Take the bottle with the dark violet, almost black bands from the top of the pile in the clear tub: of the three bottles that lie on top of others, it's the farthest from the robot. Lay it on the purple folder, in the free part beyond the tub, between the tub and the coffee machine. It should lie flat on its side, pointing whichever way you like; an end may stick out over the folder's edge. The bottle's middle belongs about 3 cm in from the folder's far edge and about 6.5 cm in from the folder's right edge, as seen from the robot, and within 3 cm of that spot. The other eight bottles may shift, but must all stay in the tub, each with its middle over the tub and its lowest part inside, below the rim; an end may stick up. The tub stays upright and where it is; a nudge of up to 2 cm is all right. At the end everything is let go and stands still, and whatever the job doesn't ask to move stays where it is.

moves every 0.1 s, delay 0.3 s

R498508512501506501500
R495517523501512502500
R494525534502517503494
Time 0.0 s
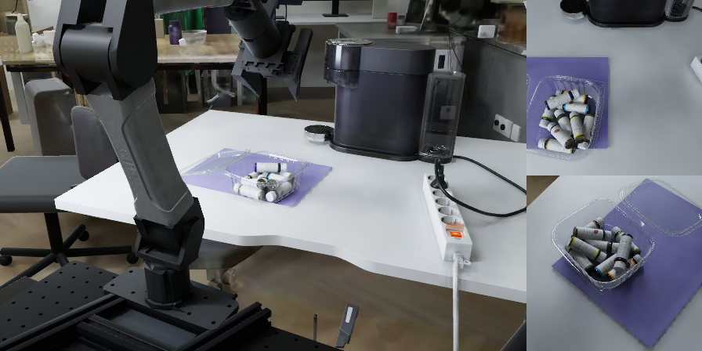C523 R507558472536566566588499452074

R495534538501521505494
R500532528500521504500
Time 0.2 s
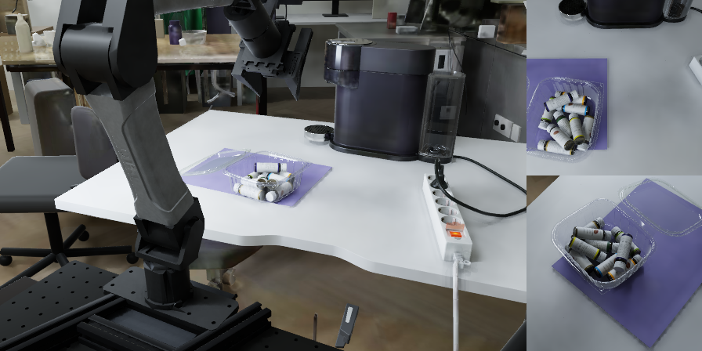C523 R507558473538565566587499451074

R502530526501523504496
R501528528502524503494
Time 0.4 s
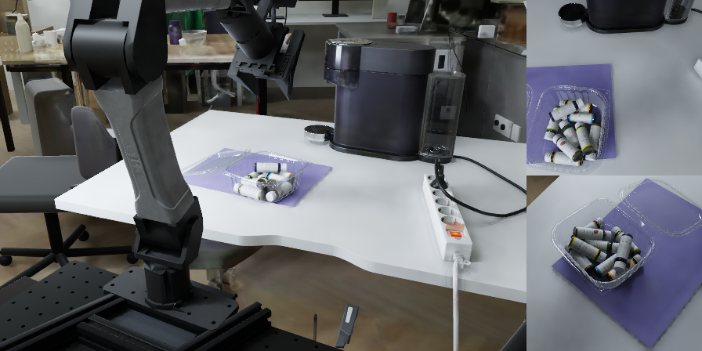C523 R504561479540564565584501446067

R501523526502520502500
R499522530502521502496
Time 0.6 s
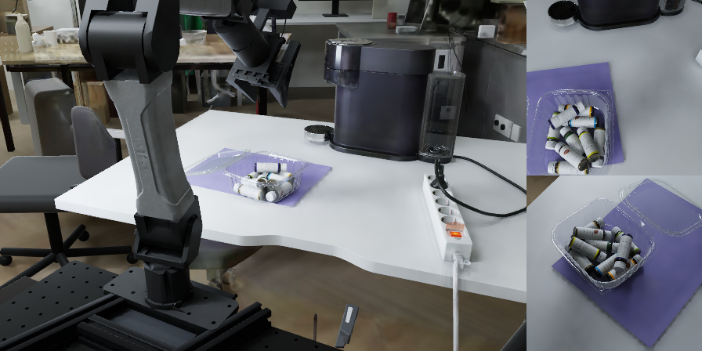C523 R503565484544566561579503439065

R500519532504523502493
R500514528504520501500
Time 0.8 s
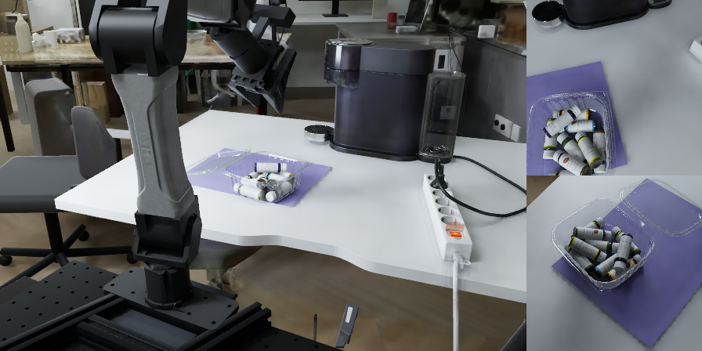C523 R503570488549567556573504432061

R498520527503521502495
R498524527502522503492
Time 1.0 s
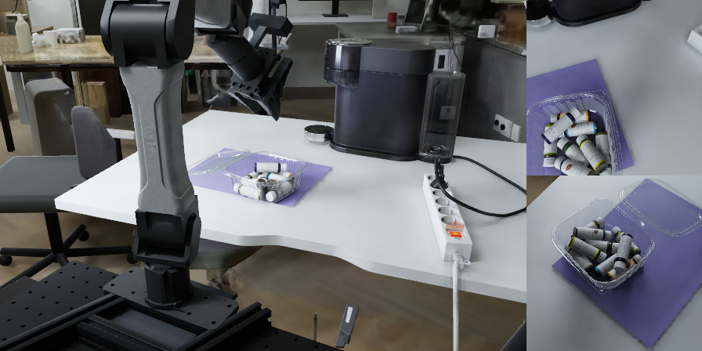C523 R502573493553567552567505426054

R498521522501519502500
R496527521500520503496
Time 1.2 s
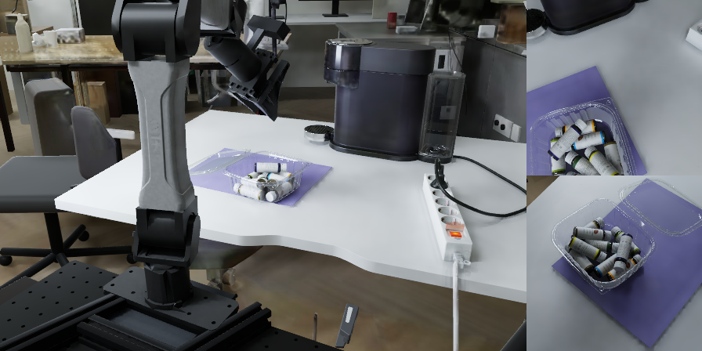C523 R501575498556567549560507420053

R495531519499522503493
R497526516498519502500
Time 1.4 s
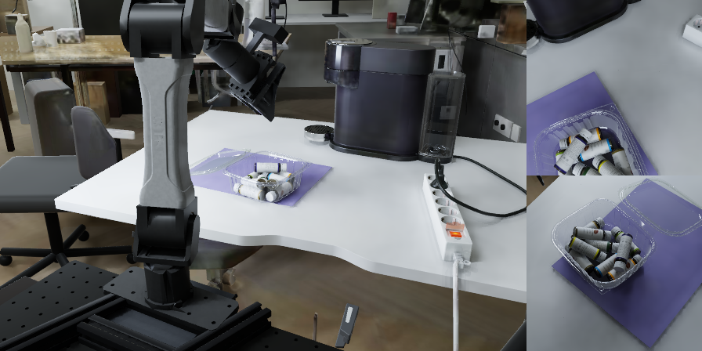C523 R501577504560566545552510416048

R495531516498519503500
R495534514497521503500
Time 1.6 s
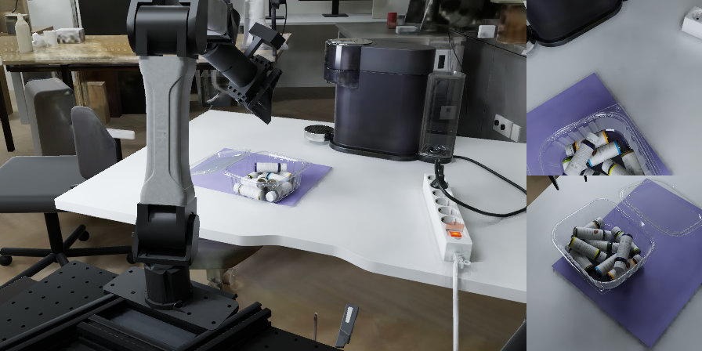C523 R500580508563566541545513412042

R497530512497518502500
R495532510496517502500
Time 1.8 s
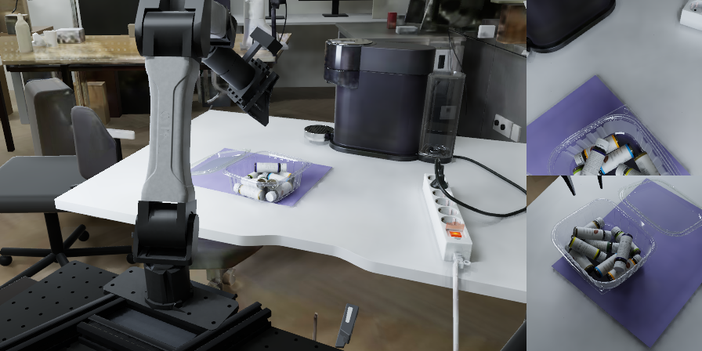C523 R499583513565567537537515408042

R495532503495516502500
R496529505496515502500
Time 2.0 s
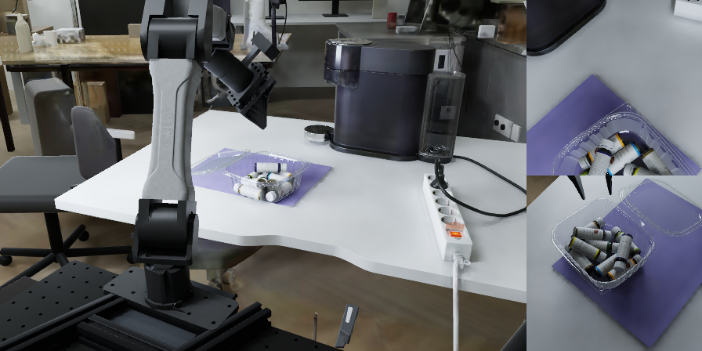C523 R498586518567567532528517406042

R496528503496513501500
R497527499495511501500
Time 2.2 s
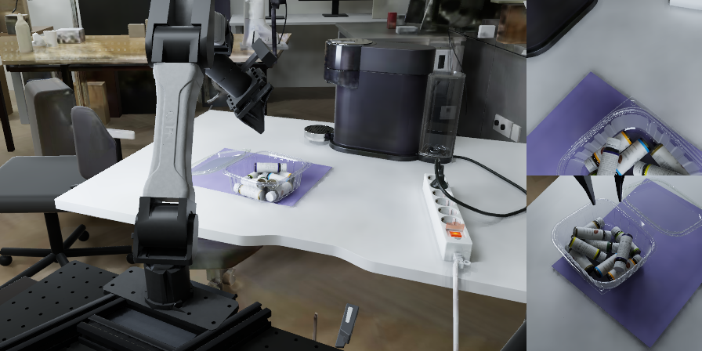C523 R497590521568568527521518404042

R497524497494510500500
R497522496494508500500
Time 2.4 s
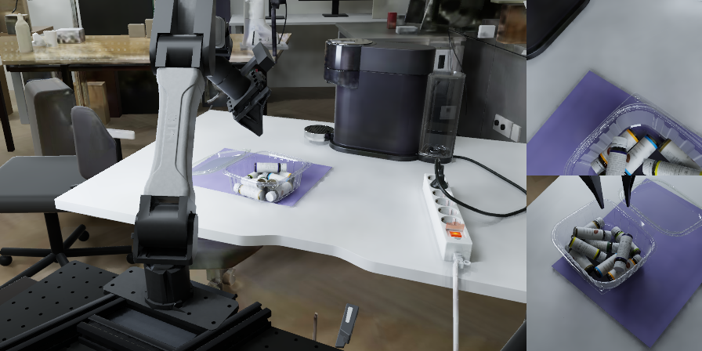C523 R497592524568569524514519403042

R498520495494507500500
R497521494494506500500
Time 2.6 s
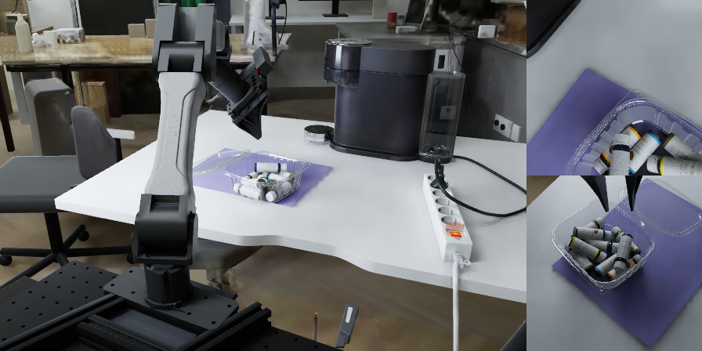C523 R496595526569570520509520402042

R498521495494505500500
R497521496494505499500
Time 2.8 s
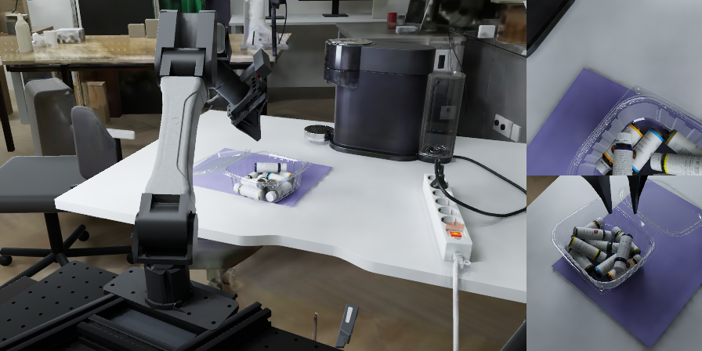C523 R496596527569570518505520402042

R497519494494504499500
R497517493494502499500
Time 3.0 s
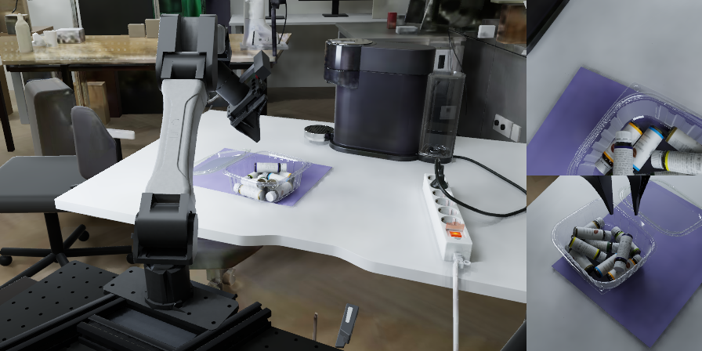C523 R496597527569570516502520402042

R498515491494501499500
R499513492494501499500
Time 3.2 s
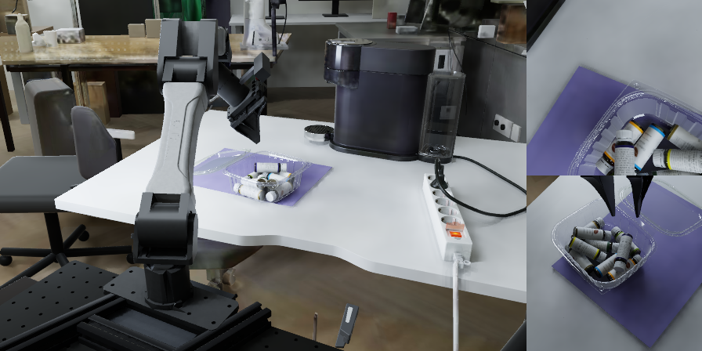C523 R496598528569571515500520402042

R499513492495501499500
R499513493495501499500
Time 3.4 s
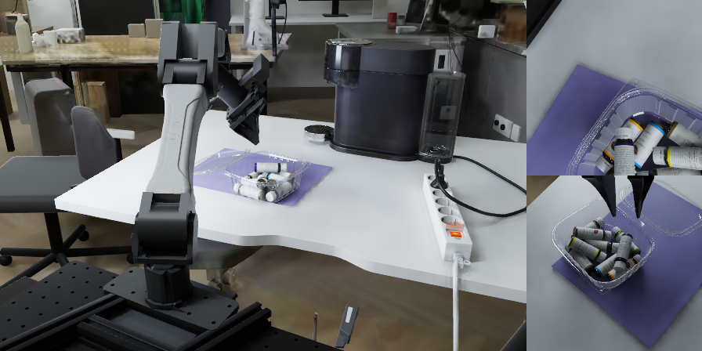C523 R495599528569571514499520402042

R499513494495500499500
R499512495495500499500
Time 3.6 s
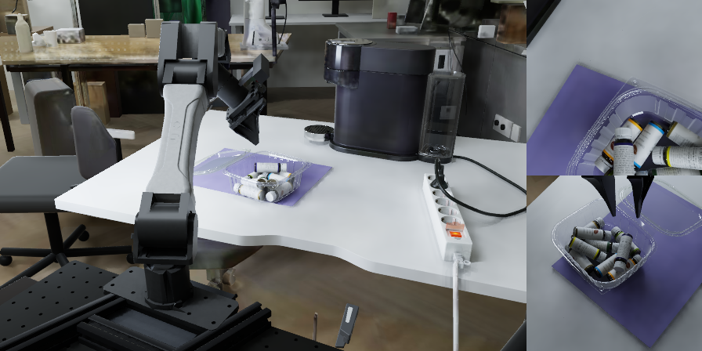C523 R495599528569571513499520402042

R499508496497500499500
R500502498
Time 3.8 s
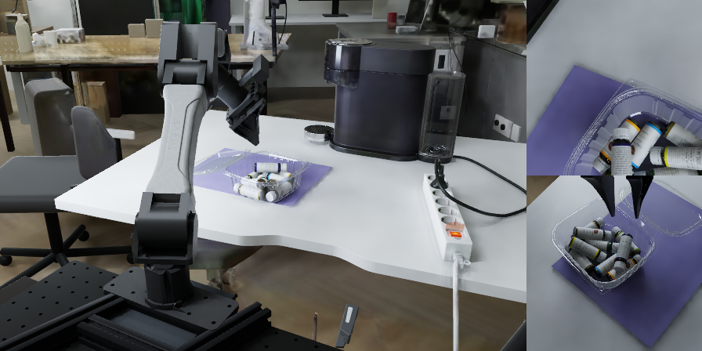C523 R495599527570571512499519402042

R501497500
R501497500
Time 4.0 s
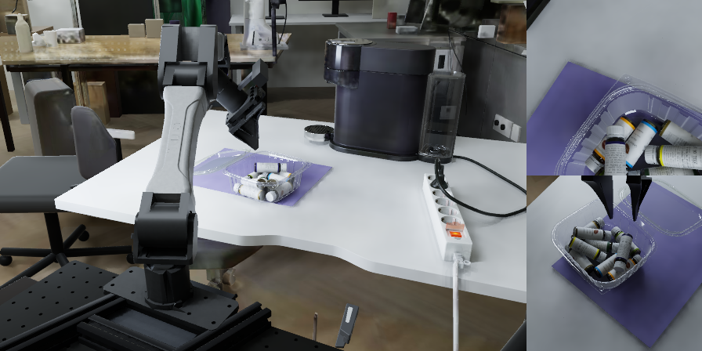C523 R495602526570571510499515401042

R501497500
R500496501
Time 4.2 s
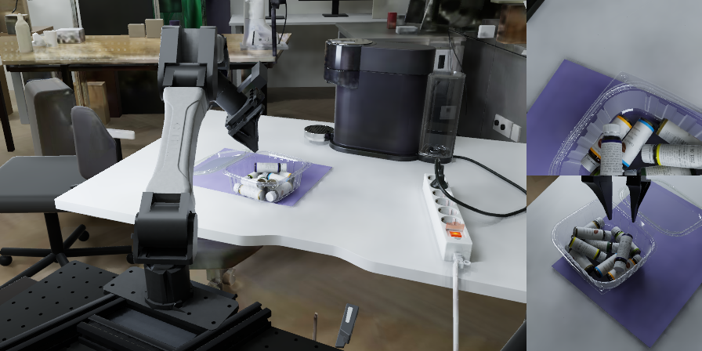C523 R495603526570571509499514401042

R500495502
R500494503
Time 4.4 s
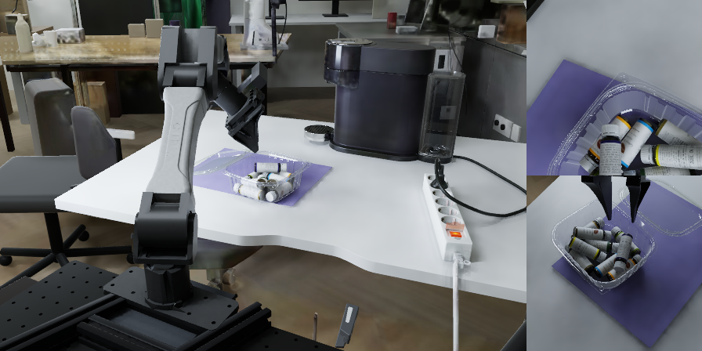C523 R495603526570571509499514401042

R500494503
R500494502
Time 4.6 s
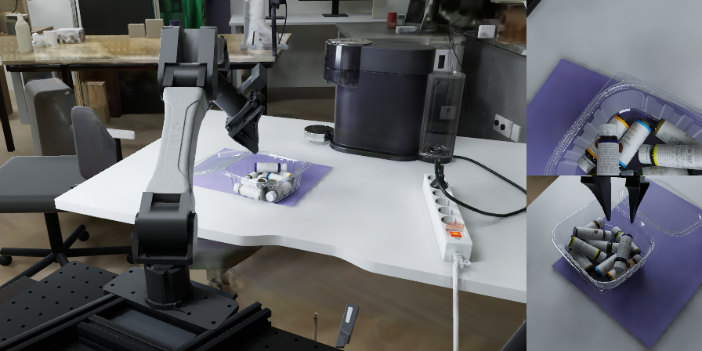C523 R495603526570571509499513401042

R500494502
R506507504
R512518505500499500500
R512519505
R514521506
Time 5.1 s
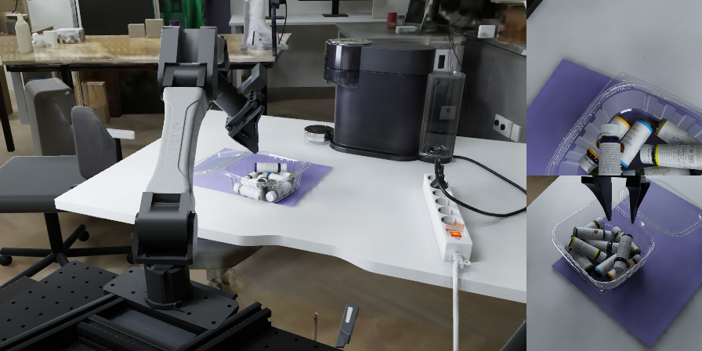C523 R495603526570571509499514401042

R517524506
R516529503
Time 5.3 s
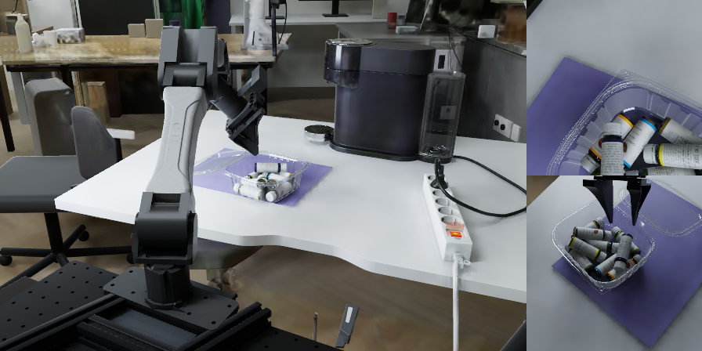C523 R495605527570570510499515401042

R514533501496499501500
R512535499495499502500
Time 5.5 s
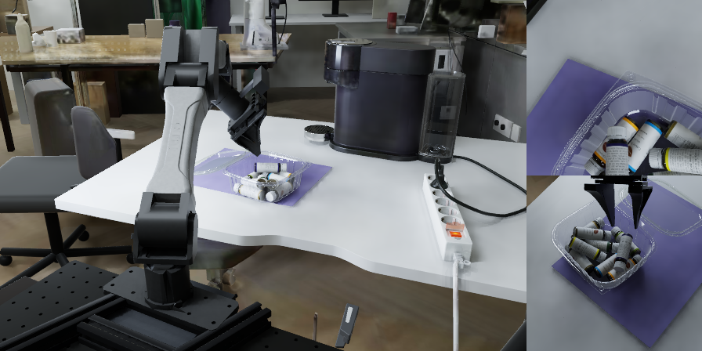C523 R497606528571570512500517401042

R509534499495499502500
R508534498495499502500
